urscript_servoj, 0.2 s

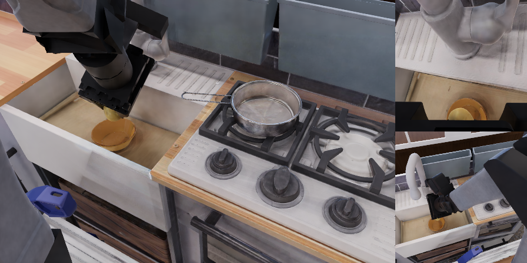R joints 27 102 44 5 -5 23, 315 199 -27, 50 36 -79, 19 -93 -31, 31. Camera 11 -155 351, 61 37 -70, 50 -87 -3
servoj([0.4744, 1.7778, 0.7735, 0.0858, -0.0938, 0.4039])
rq_move(148)

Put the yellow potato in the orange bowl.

servoj([0.4949, 1.8423, 0.7549, 0.1364, -0.1112, 0.3350])
rq_move(255)
